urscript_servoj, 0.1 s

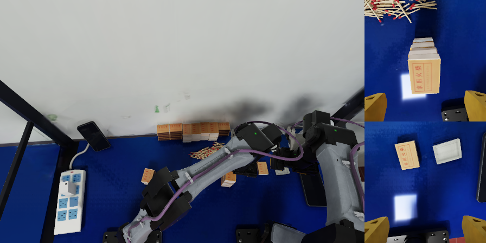R joints -18 80 68 -79 0 -8, 212 -296 154, -1 0 -100, -17 -99 0, 65. L joints -59 121 115 -83 0 -48, 212 -120 145, 0 -1 -100, -18 -98 1, 68. Camera 23 53 846, 47 0 -88, -2 -100 -1
servoj([-0.3100, 1.3962, 1.1858, -1.3703, -0.0026, -0.1377]) # right
rq_move(76) # right
servoj([-1.0219, 2.1117, 2.0100, -1.4561, 0.0044, -0.8439]) # left
rq_move(69) # left

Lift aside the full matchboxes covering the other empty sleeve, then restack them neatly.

rq_move(75) # right
servoj([-1.0253, 2.0955, 1.9732, -1.4231, 0.0003, -0.8479]) # left
rq_move(68) # left
